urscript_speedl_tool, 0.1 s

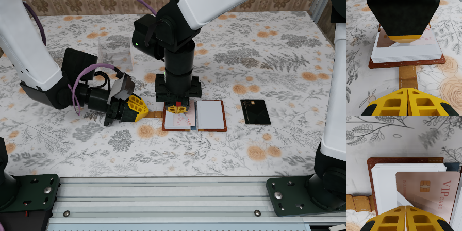R -1 433 374, -4 100 3, 100 4 -3, 0. L -85 444 377, 93 37 -3, -5 4 -100, 0. Camera 457, -2 77 63, 100 2 0

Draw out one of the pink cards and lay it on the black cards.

speedl(in_tool([-0.001, -0.003, 0.000, 0.00, 0.00, 0.00]), a=5) # right
rq_move(255) # right
speedl(in_tool([0.002, -0.006, -0.001, 0.00, 0.00, 0.00]), a=5) # left
rq_move(255) # left
